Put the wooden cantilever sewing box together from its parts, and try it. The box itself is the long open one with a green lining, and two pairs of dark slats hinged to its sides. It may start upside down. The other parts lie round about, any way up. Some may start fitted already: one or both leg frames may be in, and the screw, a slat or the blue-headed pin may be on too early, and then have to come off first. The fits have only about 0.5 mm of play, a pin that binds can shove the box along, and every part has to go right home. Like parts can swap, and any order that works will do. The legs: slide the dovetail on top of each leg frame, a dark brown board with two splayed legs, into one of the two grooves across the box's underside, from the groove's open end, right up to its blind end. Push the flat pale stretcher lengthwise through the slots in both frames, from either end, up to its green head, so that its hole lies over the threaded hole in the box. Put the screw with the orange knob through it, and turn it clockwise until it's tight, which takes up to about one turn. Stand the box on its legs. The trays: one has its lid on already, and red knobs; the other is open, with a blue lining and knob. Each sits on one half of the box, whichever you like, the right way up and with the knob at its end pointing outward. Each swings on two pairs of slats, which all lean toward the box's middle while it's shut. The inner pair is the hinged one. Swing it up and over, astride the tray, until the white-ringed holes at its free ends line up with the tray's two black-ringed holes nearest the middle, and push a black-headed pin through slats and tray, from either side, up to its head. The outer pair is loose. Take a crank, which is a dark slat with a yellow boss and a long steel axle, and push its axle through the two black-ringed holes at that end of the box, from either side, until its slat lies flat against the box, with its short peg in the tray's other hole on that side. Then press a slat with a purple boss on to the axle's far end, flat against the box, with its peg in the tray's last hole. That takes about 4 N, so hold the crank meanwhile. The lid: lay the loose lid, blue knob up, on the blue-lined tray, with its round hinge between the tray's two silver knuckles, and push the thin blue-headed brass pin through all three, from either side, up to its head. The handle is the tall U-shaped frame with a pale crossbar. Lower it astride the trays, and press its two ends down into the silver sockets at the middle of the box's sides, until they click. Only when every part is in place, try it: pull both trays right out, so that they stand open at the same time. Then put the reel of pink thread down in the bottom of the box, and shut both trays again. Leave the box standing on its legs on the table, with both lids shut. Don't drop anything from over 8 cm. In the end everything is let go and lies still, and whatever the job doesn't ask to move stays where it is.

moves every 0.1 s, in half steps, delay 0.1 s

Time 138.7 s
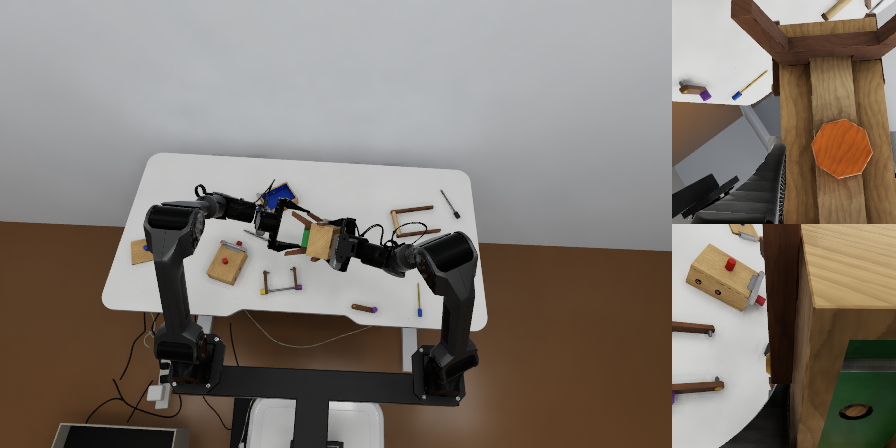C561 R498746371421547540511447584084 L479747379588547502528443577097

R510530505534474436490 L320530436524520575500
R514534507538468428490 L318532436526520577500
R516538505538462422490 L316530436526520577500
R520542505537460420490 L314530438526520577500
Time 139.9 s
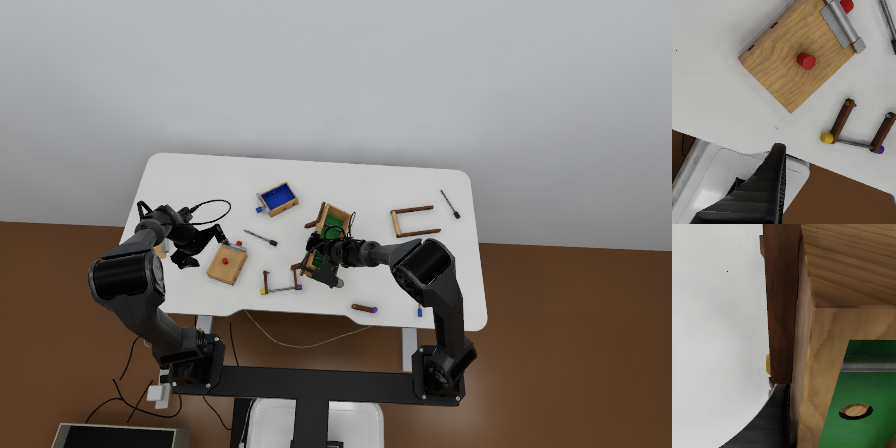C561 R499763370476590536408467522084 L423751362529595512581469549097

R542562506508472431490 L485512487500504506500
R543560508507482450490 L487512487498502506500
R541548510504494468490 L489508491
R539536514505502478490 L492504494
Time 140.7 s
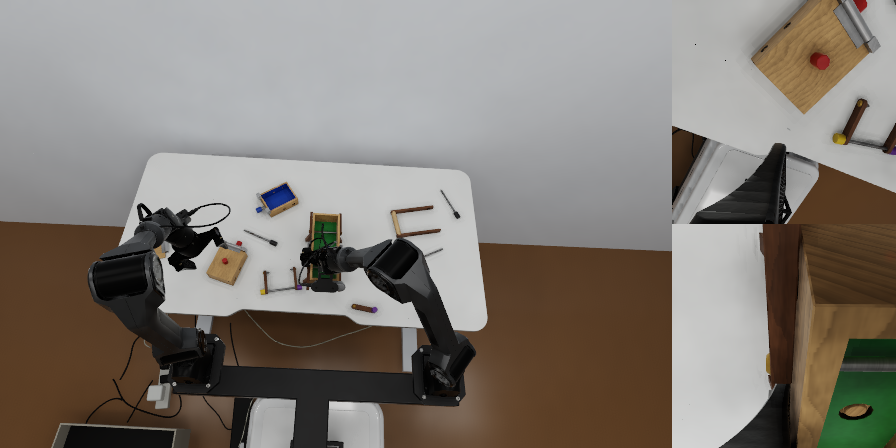C561 R499776370496592538400494502084 L421752360527596511583471547097

R541510508501506482490
R541510508501506482490
R538508506501506484490
R534508504501506488490
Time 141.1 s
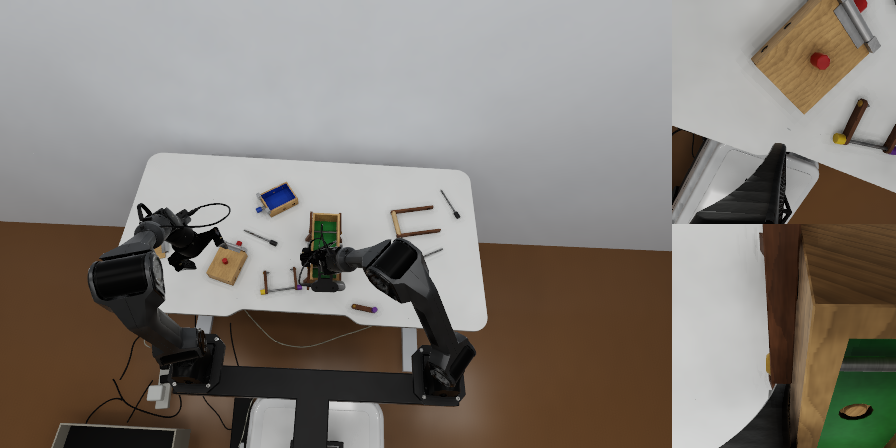C561 R500776370497592538400496501084 L421752360527596511583471547097

R528504502501506490490
R520502501500504494490
R514502499
R506500500
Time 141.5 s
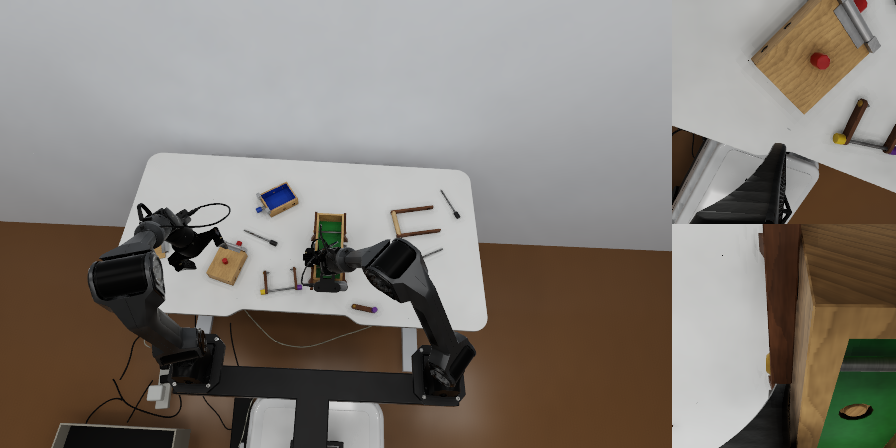C561 R503777370502592539400500504084 L421752360527596511583471547097

hold
hold
hold
R502500498500500500514
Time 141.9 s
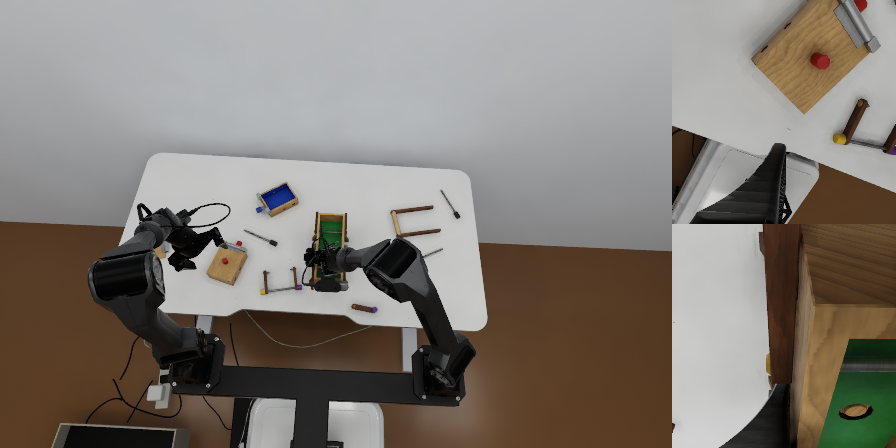C561 R503777370502592539400501504084 L421752360527596511583471547097

R502500498500500500514
R502500498500500500512
R502506496
R502510494
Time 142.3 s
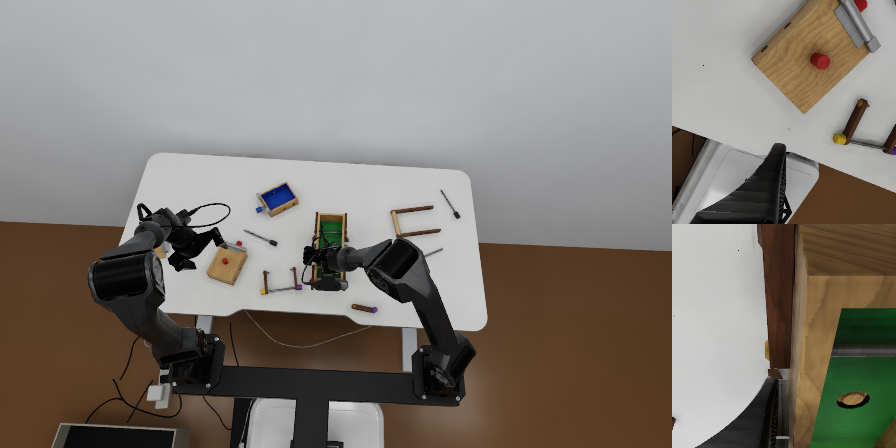C561 R503775371502592540400500504096 L421752360527596511583471547097

R502510496
R500508496
R500508496
R500506496
R500504498
hold
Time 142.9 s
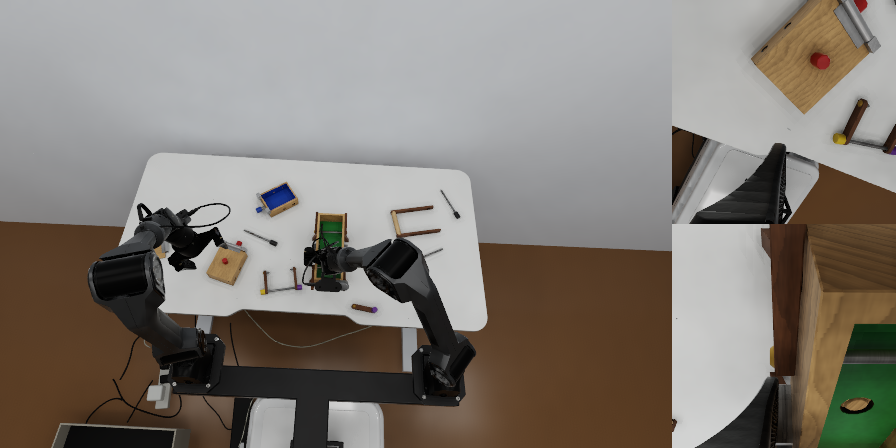C561 R504776370503592539400501504096 L421752360527596511583471547097

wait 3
R498488494 L500506502502508506500
R499476488 L500512504505514512500
R499448478 L500526506511528523500
R498424470 L502536508514540531500
R538420466500524506500 L503548512520554539500
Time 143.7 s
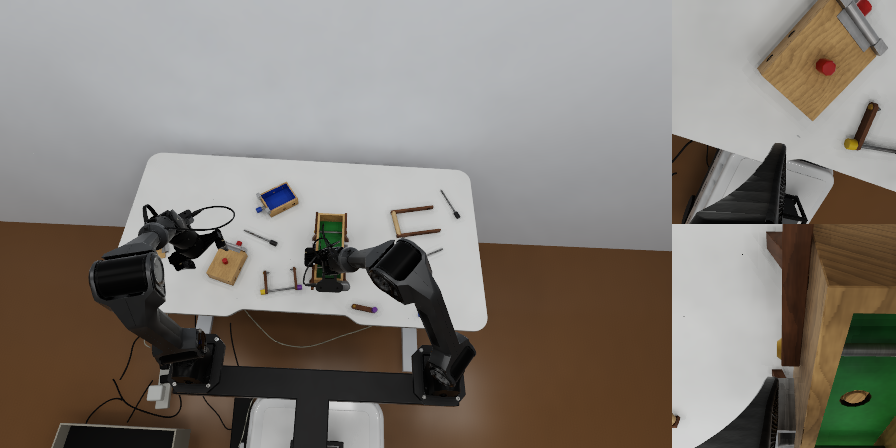C561 R504771368502592539400501503096 L420755360519597513590478537097

R582426463499546510500 L501556514522562543500
R624448469499570516500 L501568516524568541500
R651464477499584518500 L505576518526572535500
R659472481499590520500 L509582522527568522500
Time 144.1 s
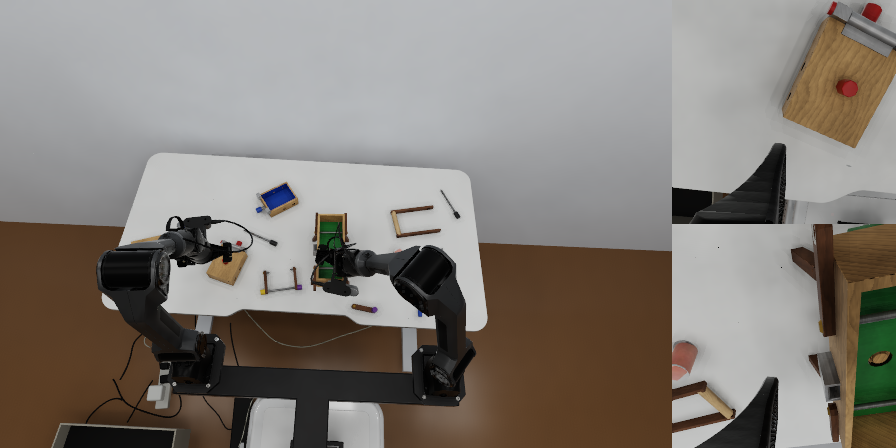C561 R520761362507593537406494532096 L419765362503598522600497501097

R657474483501588522500 L511584523529566510500
R653474485501586522500 L515574521526552497500
R649474483501588524500 L515562517521536489500
R645476482501588526500 L513536511513518489500
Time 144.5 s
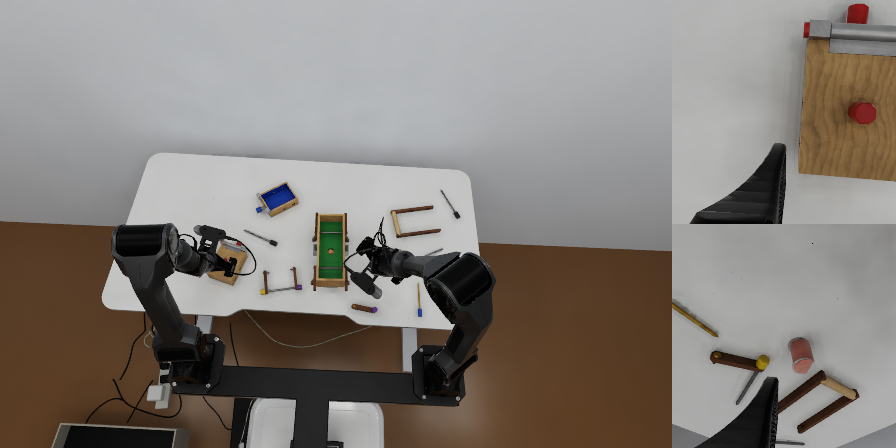C561 R544758360515593532428488568096 L419777365507594533596503472097

R645476482501588526500 L508518506506508494500
R633478482503580524500 L506508500
R619480485503570522500 L504508496
R590484489503552518500 L502508496
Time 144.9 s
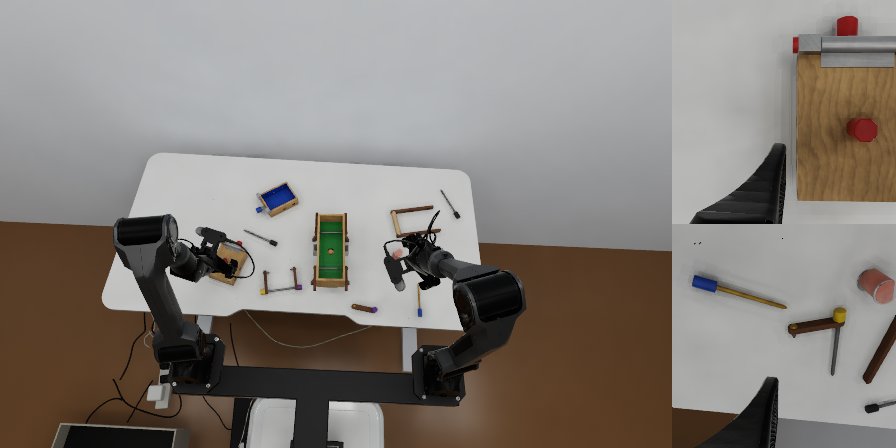C561 R572754357517595524475481595096 L420779366512592536595501468097

R566486492503540514500 L502508496
R532490498502522508500 L502506496
R512492503502510506500 L502504498
R500492506
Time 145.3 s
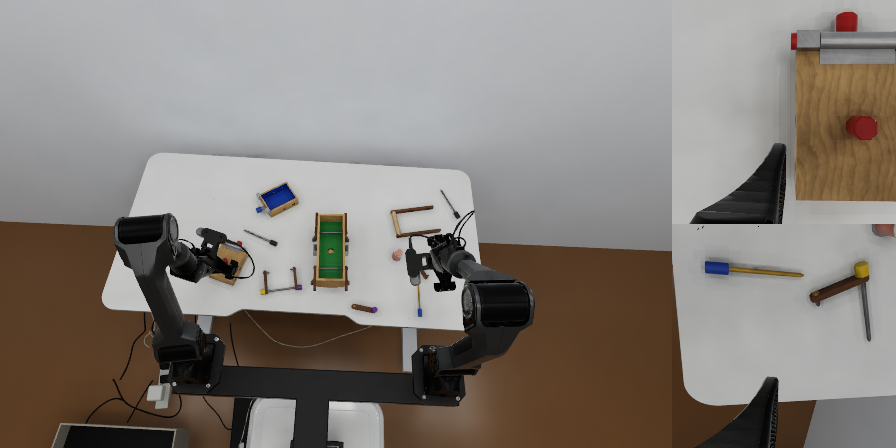C561 R580753355516596521492480598096 L420780366512593536595500467097

R498492506
R498492508
R498492508
R498492508
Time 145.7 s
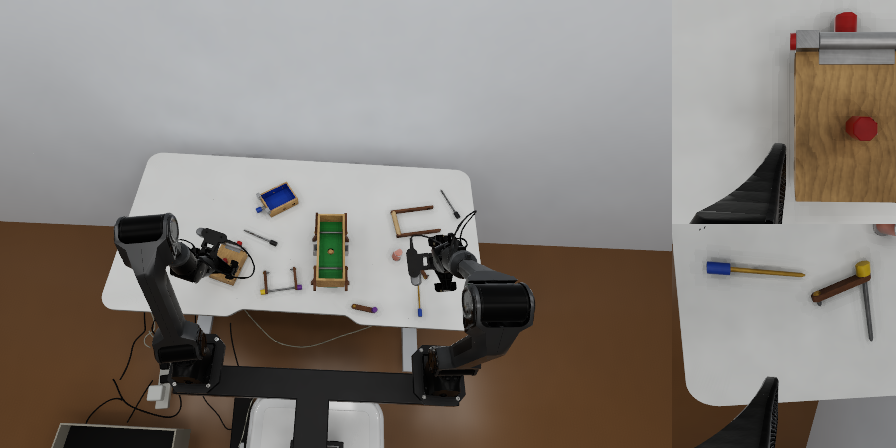C561 R580753355516597521493480598096 L420780366512593536595500467097

R498494506
R498496504
hold
hold
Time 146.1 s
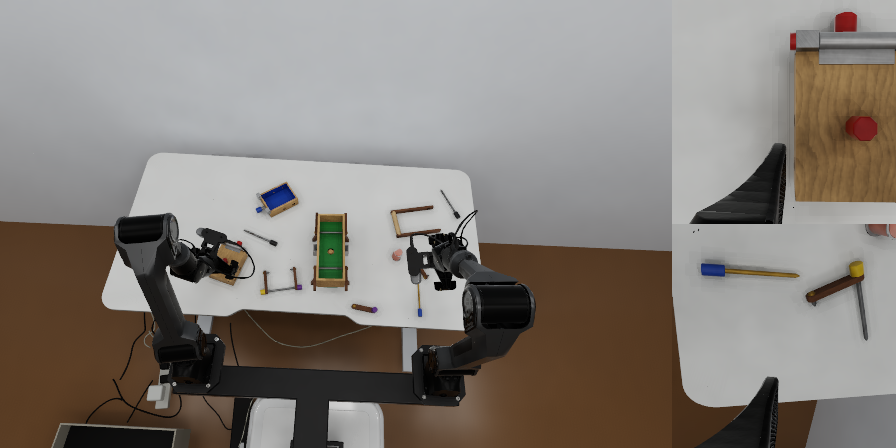C561 R580752356515596522493479598096 L420780366512593536594500467097

hold
L502510504
L502518508
L505534516
L505544526
L506548536
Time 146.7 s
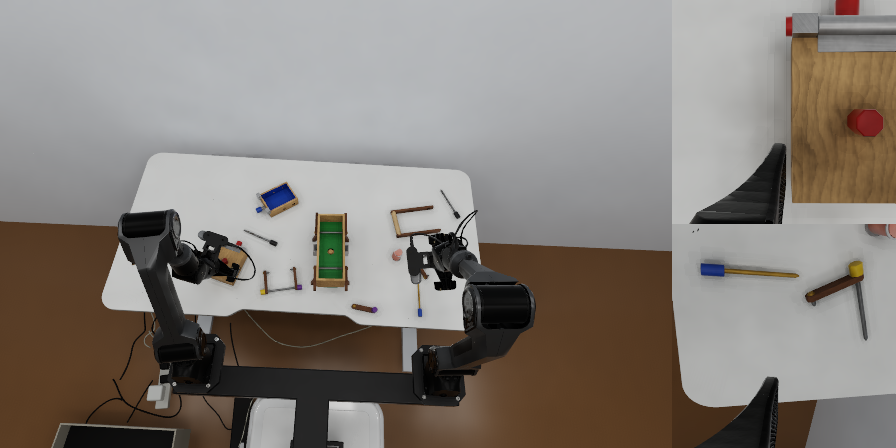C561 R580752356515596522493479598096 L421785365513593534594499467097

L506546538
L506538536
L506530532
L505514524
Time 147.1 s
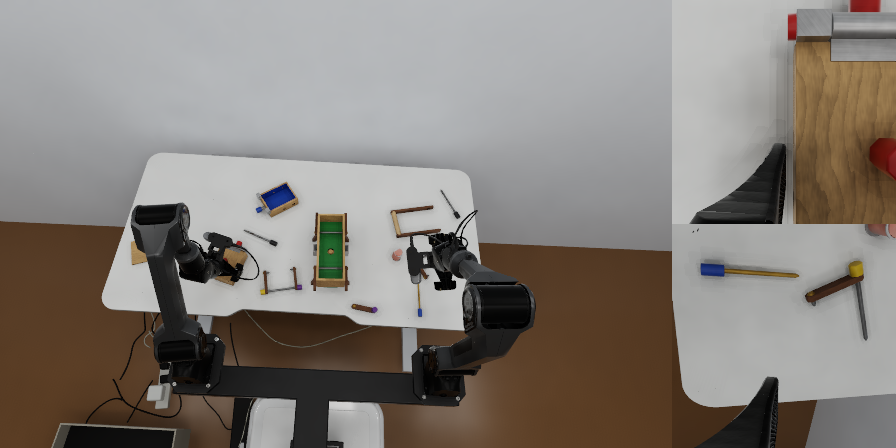C561 R580752356515596522493479598096 L422793368513593534594499467097

L503504518
L503498516
L501498516
L501498514
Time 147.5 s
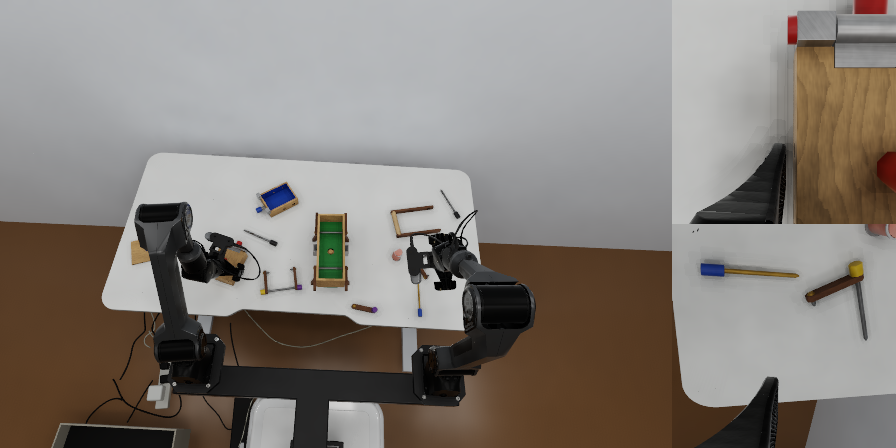C561 R580752356515596522493479598096 L422794369513593534594499467097

L501498514
L501498512
L500498508
hold
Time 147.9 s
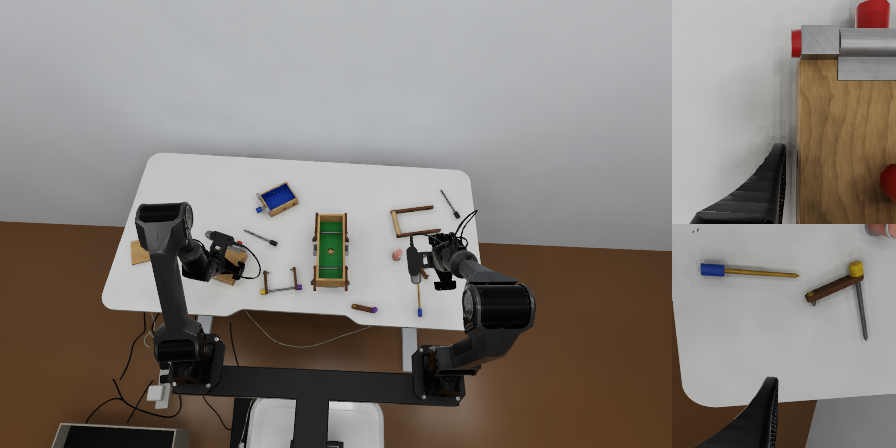C561 R580752356515596522493479598096 L422794371512593535594500467097

hold
hold
hold
L500500500500500500460
L500500500500500500460
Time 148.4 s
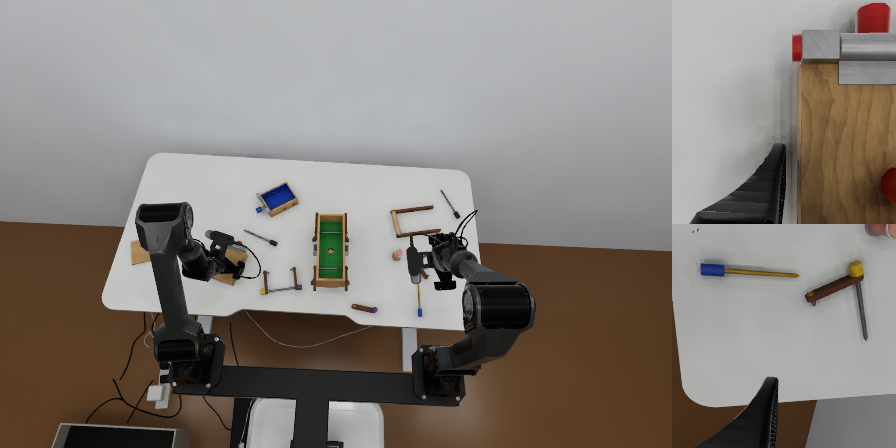C561 R580752356515596522493479598096 L422794371512593535594500467084

L500500500500500500460
L500500500500500500460
L500500500500500500460
hold
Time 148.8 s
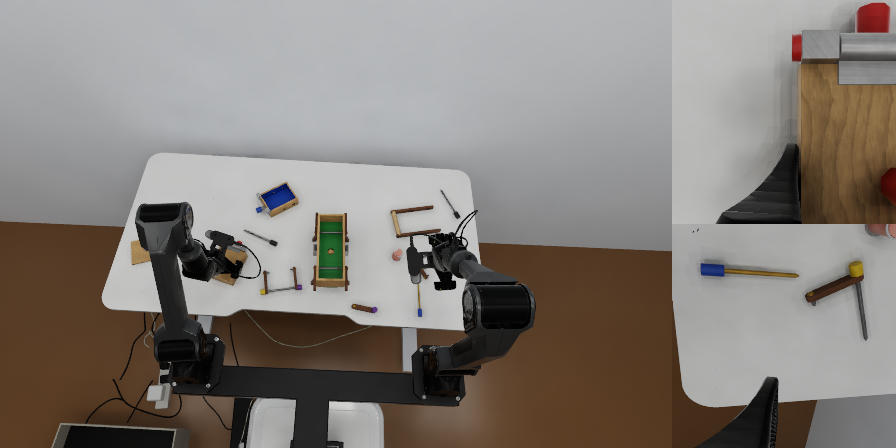C561 R580752356515596522493479598096 L422794371512593535594500467084

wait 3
L500486498
L500470500
L502438498
L506408500502498500490
L518376497506494500490
L528358494508492500490
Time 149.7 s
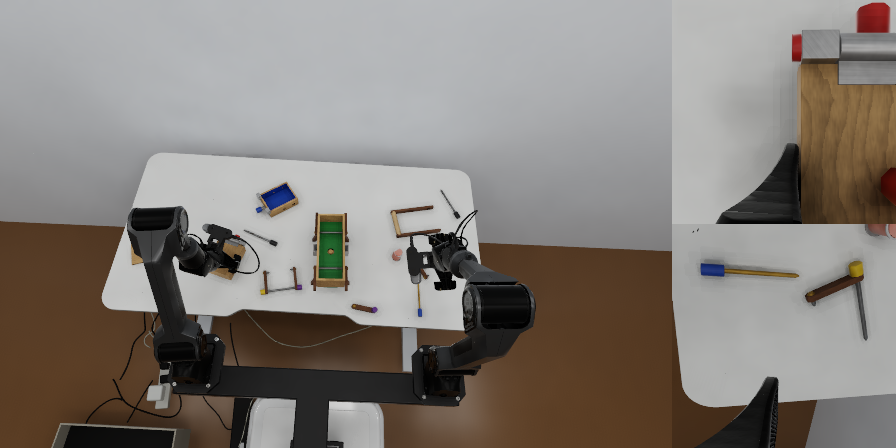C561 R580752356515596522493479598096 L422784373512592537595501468084

L550354497510492497490
L568356504512494495490
L597380512508500496490
L616396523504502494490
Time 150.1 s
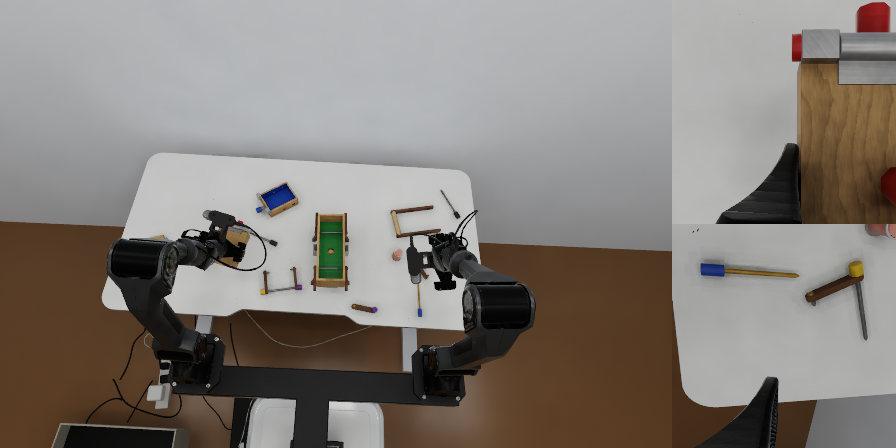C561 R580752356515596522493479598096 L431761373511590542596502470084

L632422537498502496490
L643442540492498496490
L647464544490494503490
L649484542486490505490
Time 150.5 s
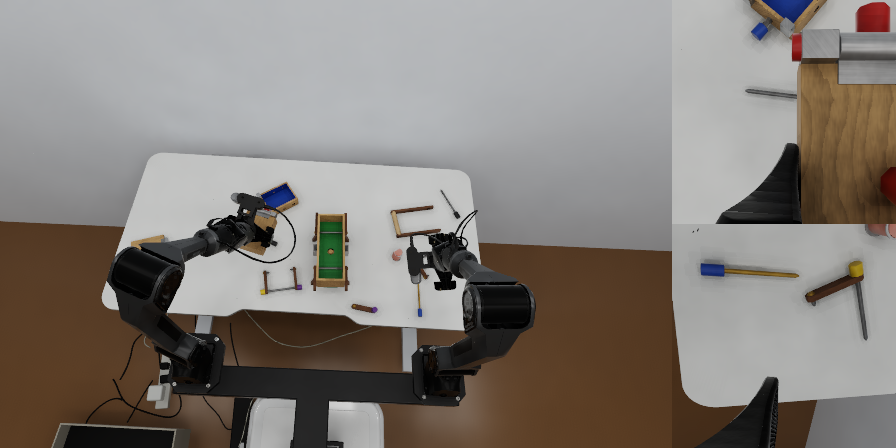C561 R580752356515596522493479598096 L457749380514591540595499468084

L648492540486482505490
L645492540490478507490
L647490540494470504490
L647490540498464500490
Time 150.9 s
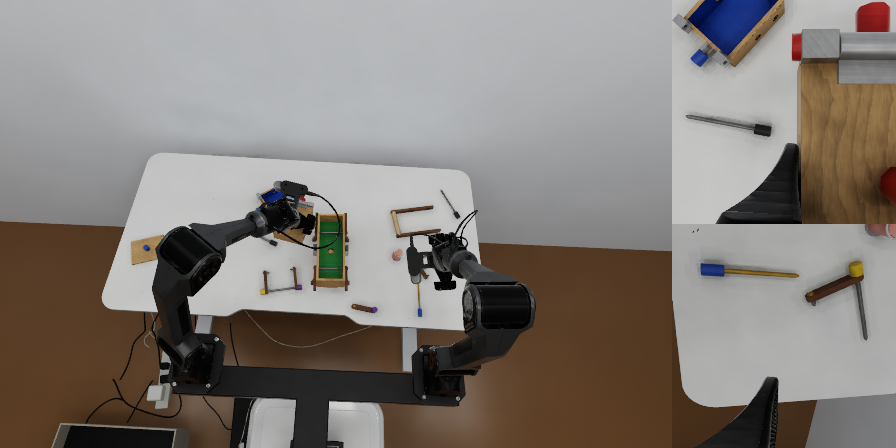C561 R580752356515596522493479598096 L481749387509593535597501475084

L624506537502464498490
L604520532504466498490
L555536523504476500490
L519544513504486502490
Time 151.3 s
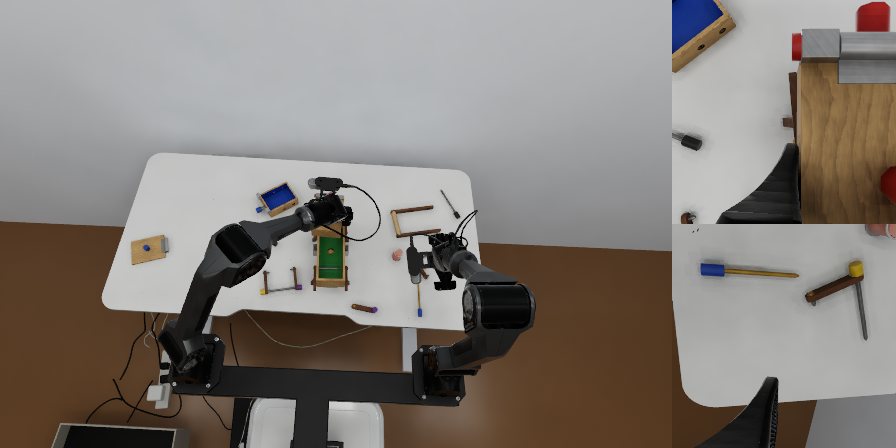C561 R580752356515596522493479598096 L503753392504593536600499492084

L496534508504494502490
L495522512
L497508512
L497498510
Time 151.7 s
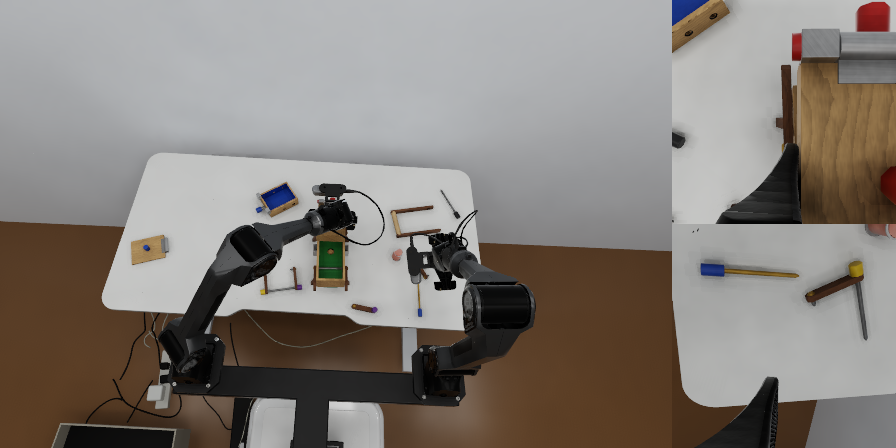C561 R580752356515596522493479598096 L505761392501593536600500496084

L494492508
L492492508
L492492508
L492490508
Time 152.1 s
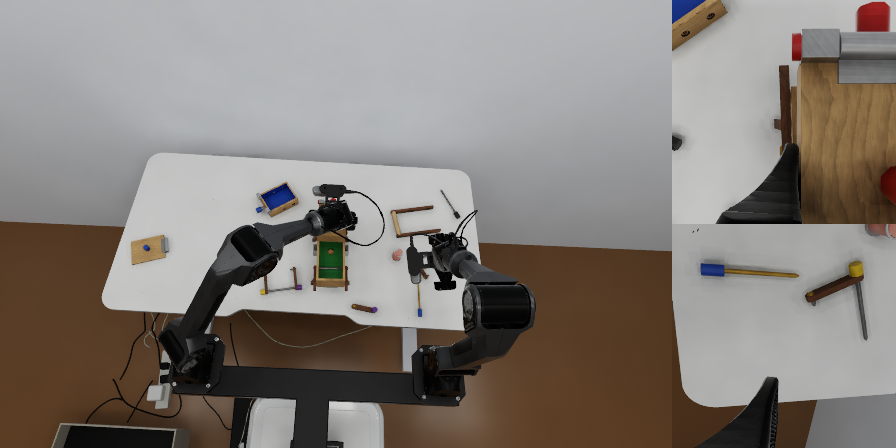C561 R580752356515596522493479598096 L505761392502593537600500496084

L494490508
L496490508
L498490506
L498492504
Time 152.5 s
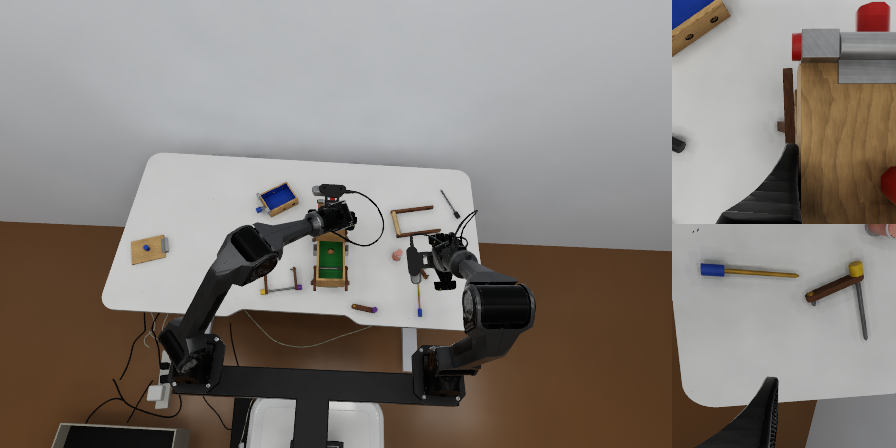C561 R580752356515596522493479598096 L504761393501593537600501496084

L500492504
L500494502
L500496500
hold
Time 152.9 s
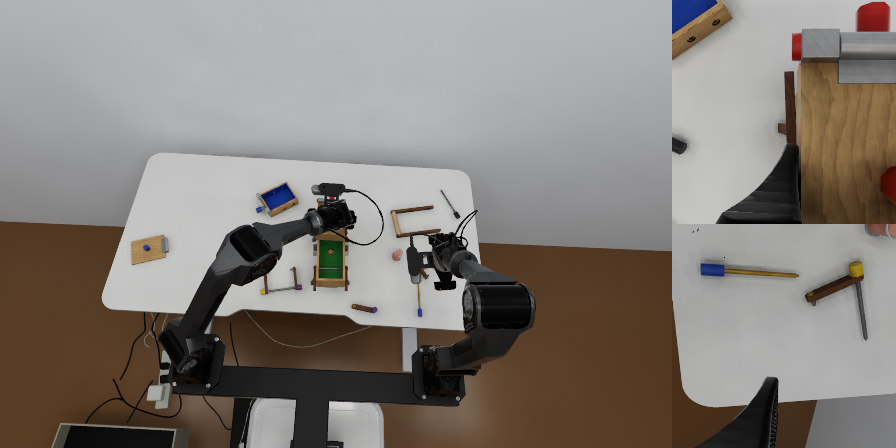C561 R580752356515596522493479598096 L504760393501593538600500496084

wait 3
L502504496498498500490
L502506492
L503510488496496500490
L503516482496494500490
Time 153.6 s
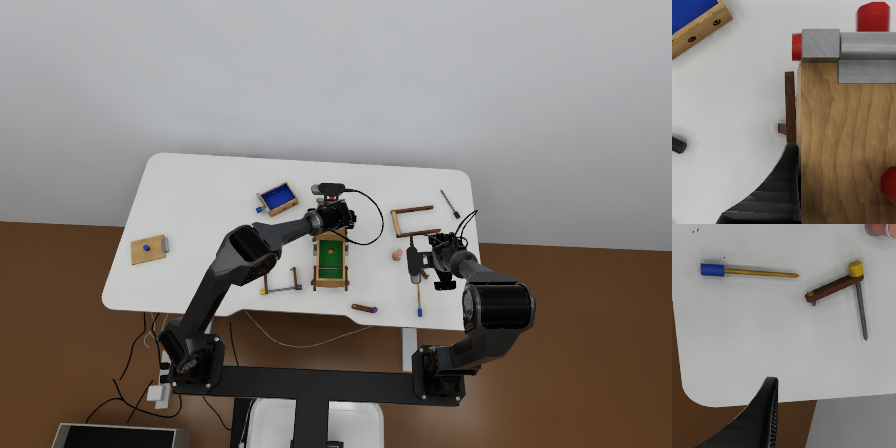C561 R580752356515596522493479598096 L504760393501593538600500497084

L503520482496494500490
L505524482496496500490
L503522484
L503520488
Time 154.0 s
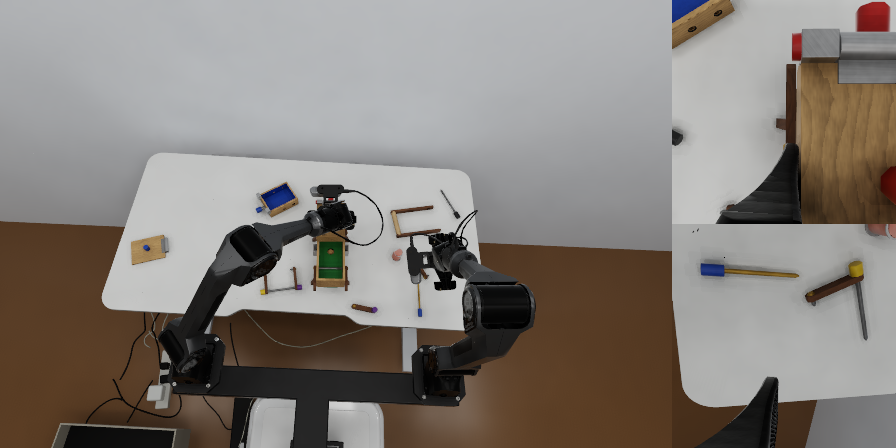C561 R580752356515596522493479598096 L504761392501593537600498501084

L503518490
L505516490
L505516490
L505516490
L504512492
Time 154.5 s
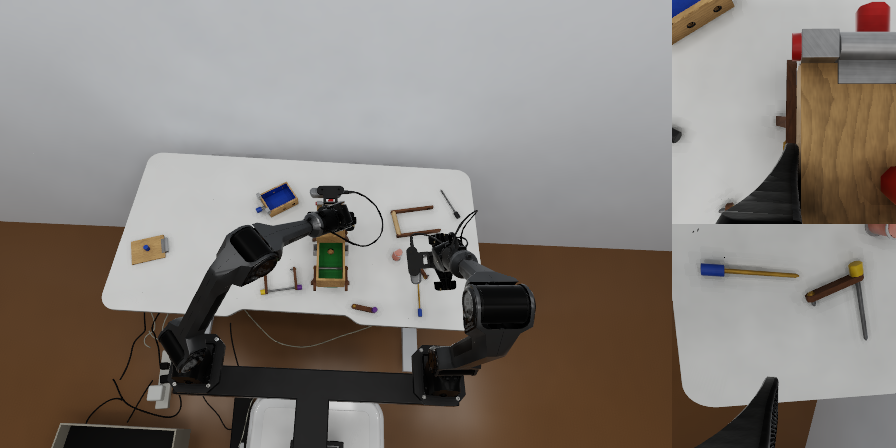C561 R580752356515596522493479598096 L504762391501593537600499501084

L502508496
hold
hold
hold
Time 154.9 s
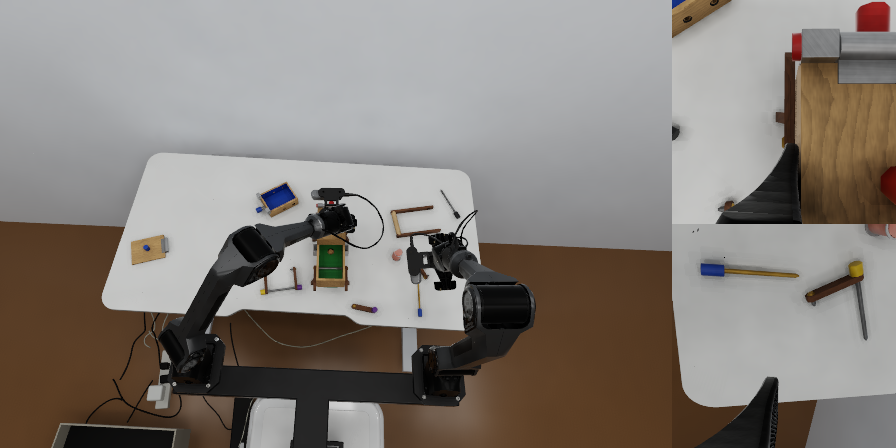C561 R580752356515596522493479598096 L504763391500593536600500500084

hold
L500498498
L500498496
L500498496
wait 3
L500498498498500500517
L500498498498500500517
L500498498500500500514
hold
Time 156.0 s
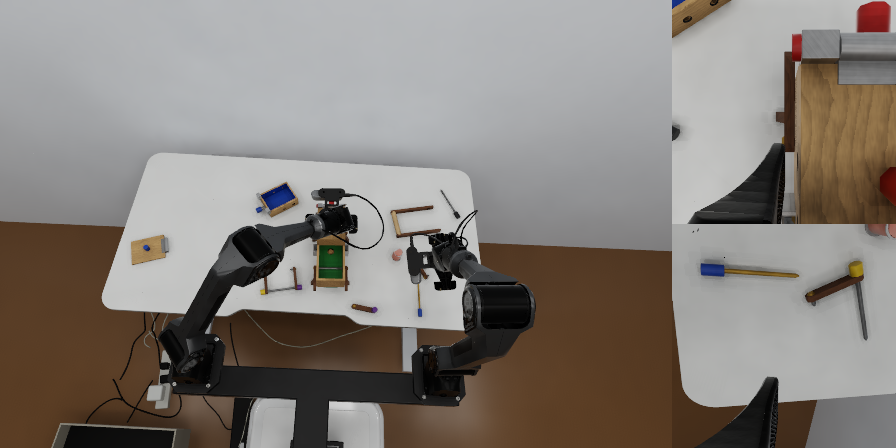C561 R580752356515596522493479598096 L504763390500593536600500500099

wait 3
L498512502
L498522506
L498530508
L499538512
